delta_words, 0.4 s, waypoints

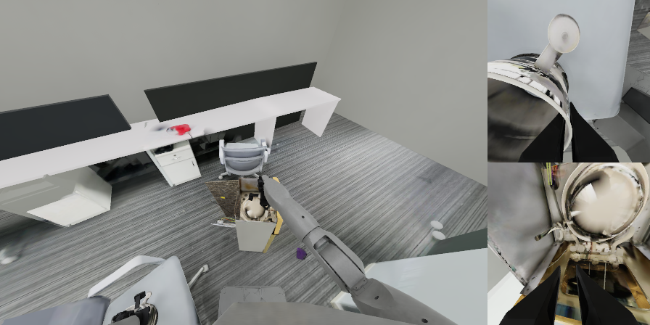R 138 826 392, 12 97 -22, 15 20 97, 26. L -522 1098 -103, 4 100 1, 94 -4 34, 7. Base. Camera 1684, 0 73 69, 100 0 0

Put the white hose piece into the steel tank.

R right 11 down 46 near 8 ccw 1 tipleft 1 close 1 L left 8 up 11 away 6 tipnear 1 open 27 B500500501
